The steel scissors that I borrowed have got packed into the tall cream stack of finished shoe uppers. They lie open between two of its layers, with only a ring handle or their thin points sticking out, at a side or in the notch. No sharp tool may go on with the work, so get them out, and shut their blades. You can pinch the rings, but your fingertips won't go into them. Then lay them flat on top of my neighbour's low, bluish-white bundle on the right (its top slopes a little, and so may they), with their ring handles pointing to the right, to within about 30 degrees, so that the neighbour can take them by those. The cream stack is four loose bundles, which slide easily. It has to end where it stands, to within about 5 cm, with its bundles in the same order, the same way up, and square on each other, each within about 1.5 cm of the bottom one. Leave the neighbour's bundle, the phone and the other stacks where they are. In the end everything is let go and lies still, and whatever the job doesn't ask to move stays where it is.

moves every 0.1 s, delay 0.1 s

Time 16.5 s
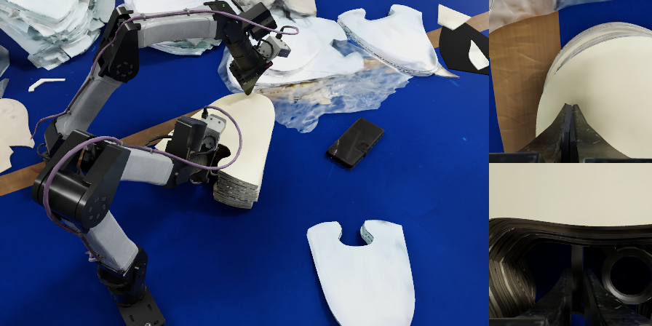C551 R471721425526565571590510457007 L499708481534592519543503410000

R498500497 L501503504
L501503504503499499500
L501503504503499499500
L501503504503499499500
L501502504503499499500
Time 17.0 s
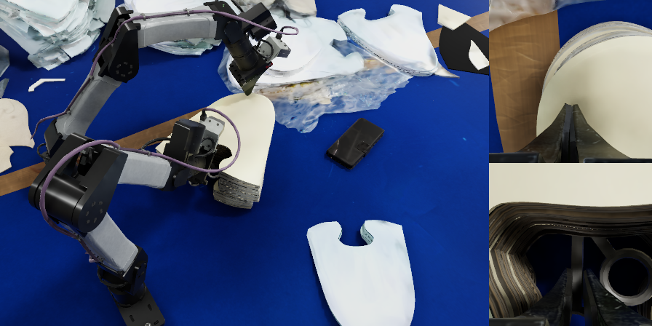C551 R471721424526565571590510457007 L499708481534592519543502410000

L501502504
R498500500501497500493 L501502504
R497500499501494500493 L501502504
R496500499501492500493 L502502504
R496500499501491500493 L501502504
R495499499501490500493 L501502504503499499500
R493499499501490500493 L501502504503499499500
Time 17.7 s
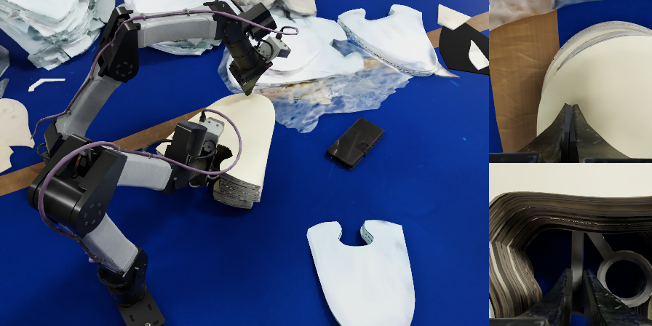C551 R471721423523565572592510461007 L499708481534592518543502410000

R491499496501491501493 L502502504503499499500
R489499494501493501493 L502502505503499499500
R489499493501494501493 L502502505503499499500
R489499493501494501493 L502502505503499499500
R491499495501495501493 L502502505503499499500
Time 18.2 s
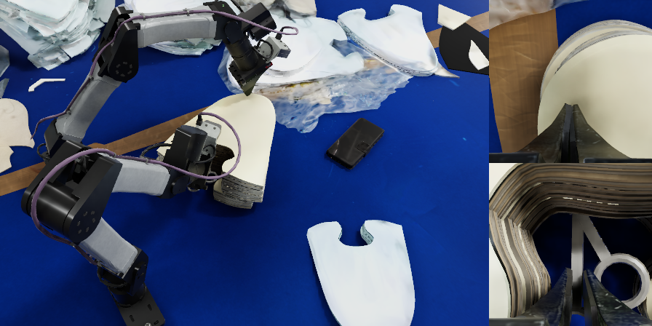C551 R469721420521565573593509465007 L499708481534592518543502410000

R491499495501495502493 L502502505503499499500
R491498495501496501493 L502502506503499499500
R491498495501496501493 L502502505503499499500
R493498497501496501493 L502502506504499499500
R495498500501496501493 L502502506504499499500
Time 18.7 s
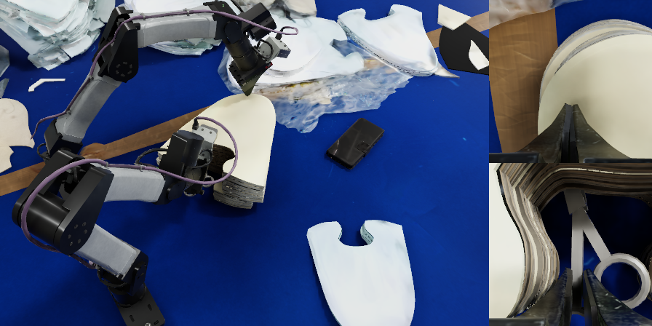C551 R467721416520565573593510465007 L499708481534592518543502410000

R496498503501496501493 L502502506504499499500
R497498503501496501493 L502502506504499499500
R497498503501496501493 L502502506504499499500
R497498503501496501493 L502502506504499499500
R497498504501497500493 L502502506504499499500
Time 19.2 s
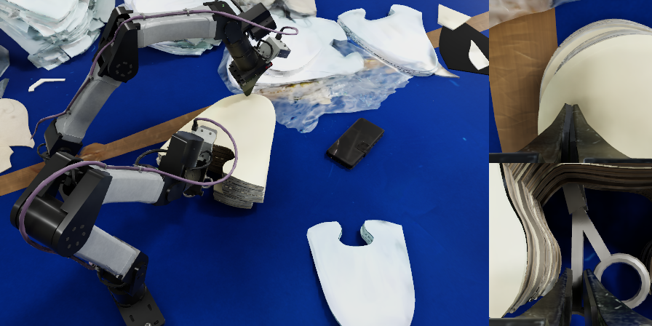C551 R467721416519565573593510466007 L499708481534592518543502410000

R497498504501497500493 L502502506504499499500
R497498504 L502502506504499499500
R498498503 L502502506504499499500
R498498503 L502502506504499499500
R498498503 L502502506504499499500
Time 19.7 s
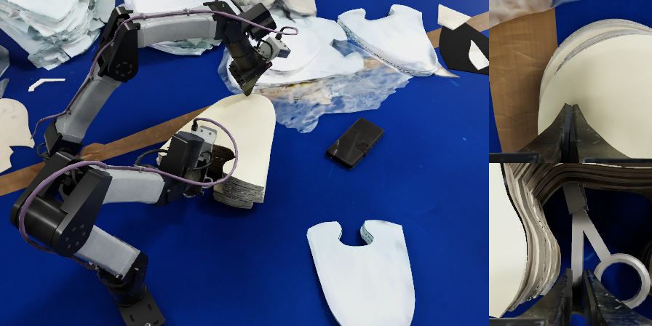C551 R467721416519566573594510467007 L499708481534592518543502410000

R498498503 L502502506504499499500
R498498503 L502502506504499499500
R498498503 L502502506504499499500
R499498503 L502502506504499499500
R499498503 L502502506504499499500
R499498503 L502502506504499499500
R499498503 L502502506504499499500
R499498503 L502502506504499499500
R499498503 L502502506504499499500
R500498503 L502502506504499499500
R500498503 L502502506504499499500
R500498503 L502502506504499499500
R500498503 L502502506504499499500
R499498502501498500493 L503502506504499499500
R498498502 L503502507504499499500
R497498502501496500493 L503502507504499499500
R497498502501495500493 L503502508504499499500
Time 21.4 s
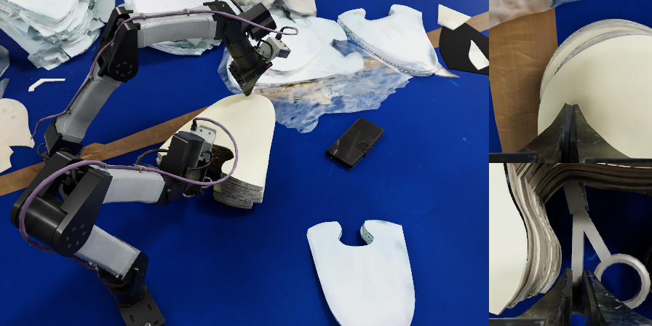C551 R466721416517566574594511469007 L499708481534592518542502409000

R496498502501495500493 L503502508504499499500
R496498501501495499493 L504502508503499499500
R495498500501496499493 L504502509503498499500
R494498499501496499493 L504502509503498499500
R493499497 L504503509503498499500
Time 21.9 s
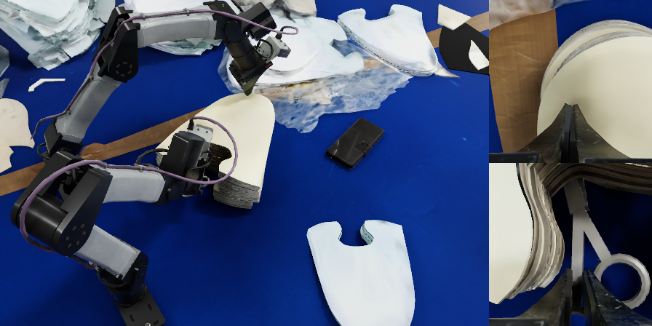C551 R464721417512566575596512474007 L499708481535592518542502409000

R491499496 L504503509503499499500
R489499494 L504503509503499499500
R489499493 L504503509503498499500
R493499493501502498493 L504504509503498499500
R496499493501504498493 L504503509503498499500
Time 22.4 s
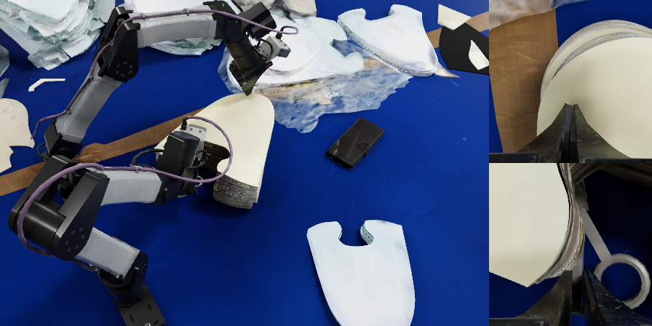C551 R460721416508566575597513479008 L499708481535592518542502409000

R496499493501505498493 L504503509503498499500
R496499492502505498493 L504503510503498499500
R499499493502505498493 L504503509503498499500
R507498495502507497493 L504503510503498499500
R509498497502508497493 L504503510504498499500
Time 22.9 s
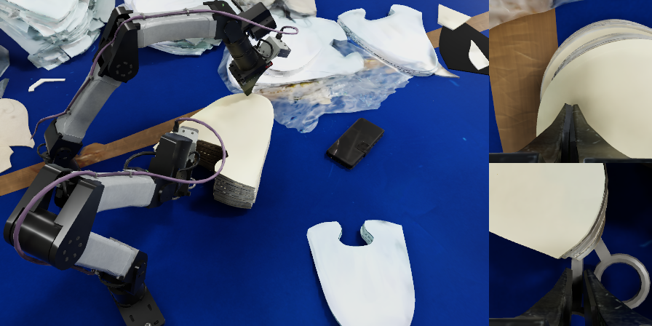C551 R456721415505566575597513482008 L499708481534592518542502409000

R509498497502508497493 L504503510504498499500
R510498497502508497493 L504503510504498499500
R510498497502508497493 L504503510504499499500
R511498498502507496493 L504503510504498499500
R511498499501507496493 L504503510504498499500
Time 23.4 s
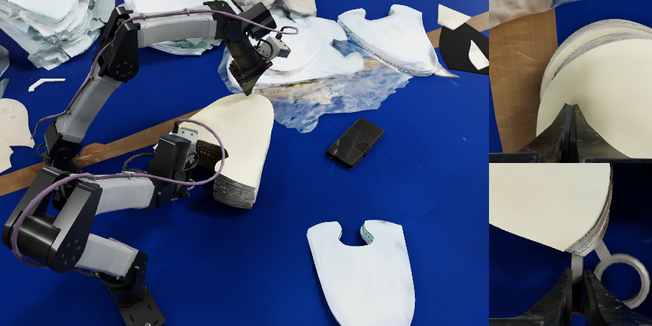C551 R455721414505566575597515481008 L499708481534592518542502409000

R512497501501506495493 L504503510504498499500
R512497501501506496493 L504503510504498499500
R512497501501505496493 L505503510504498499500
R511497501501504496493 L505503510504498499500
R510497502501504496493 L505503510504498499500
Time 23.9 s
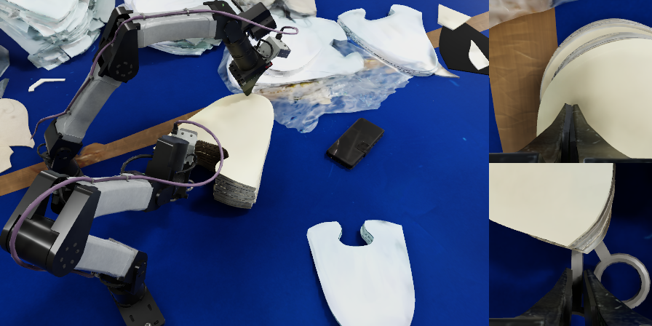C551 R455721414506566575597514479008 L499708481534592517542502409000

R509498502501503497493 L505503510504498499500
R507498502501502497493 L505503510504498499500
R505498502 L505503510504498499500
R503498501 L505503510504498499500
R502499501 L505503510504498499500
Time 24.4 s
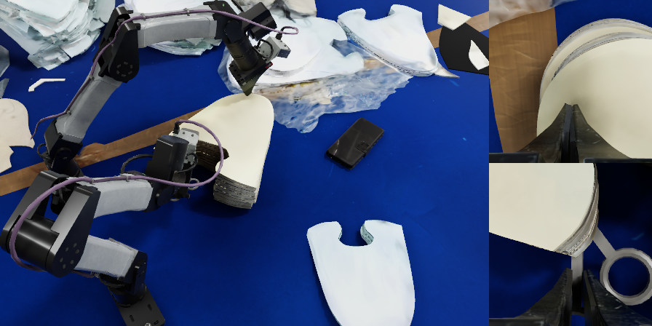C551 R457721414510566575597511477008 L499708481534592517542502409000

R501499501 L505503510504498498500
R501499502 L505503510504498498500
R501499502 L505503510504498498500
R501499501 L505503510504498498500
L505503510504498498500
R500499502 L505503510504498498500
R498499502 L505503510504498498500
R498499502 L504503510504498498500
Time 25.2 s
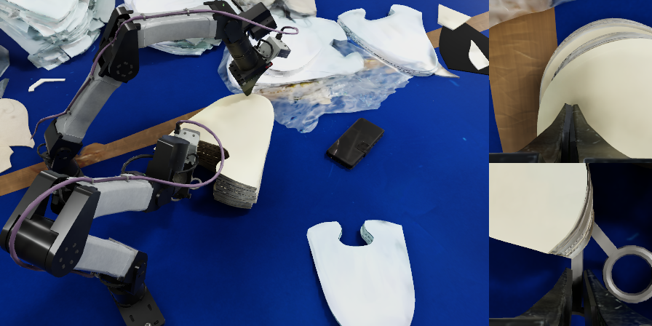C551 R458721414511565575596511476008 L499708481534592517542501409000

R499499502 L505503510504498498500
R494499499 L505503510504498498500
R489499496 L505503510504498498500
R484499493 L505503510504498498500
R481499490 L505503510504498498500
R477499489499500501493 L505503510504498498500
R474500488498499502493 L504503510504498498500
R472501486496499502493 L504503510504498499500
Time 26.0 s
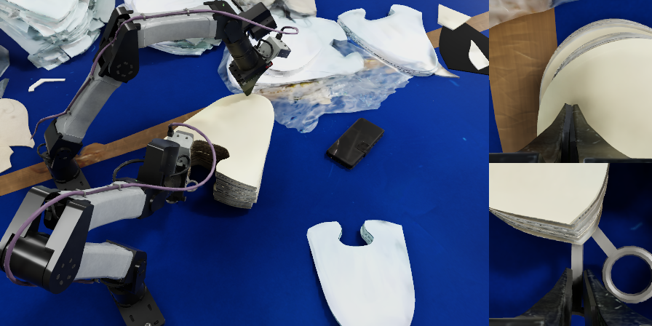C551 R454720412515563576597506475007 L499708481534592517542501409000

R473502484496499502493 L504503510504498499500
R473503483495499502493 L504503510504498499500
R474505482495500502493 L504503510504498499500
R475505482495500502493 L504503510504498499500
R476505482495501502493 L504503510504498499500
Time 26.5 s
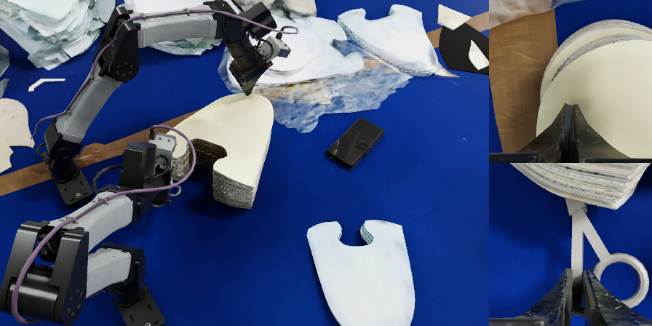C551 R447720408515564575597504477007 L499708481534592517542501409000

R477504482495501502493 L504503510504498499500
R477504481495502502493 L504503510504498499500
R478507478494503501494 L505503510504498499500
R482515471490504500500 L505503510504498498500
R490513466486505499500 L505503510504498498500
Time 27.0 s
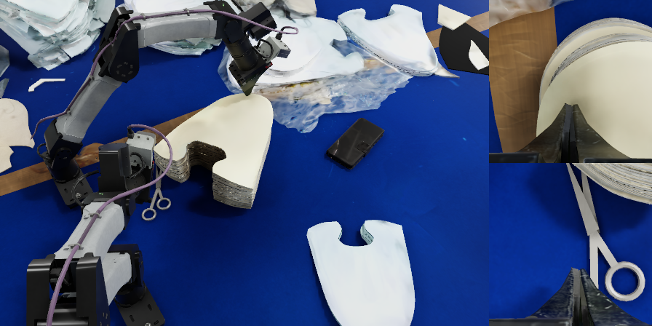C551 R435714408510558581598508482000 L499708481534592517542501409000

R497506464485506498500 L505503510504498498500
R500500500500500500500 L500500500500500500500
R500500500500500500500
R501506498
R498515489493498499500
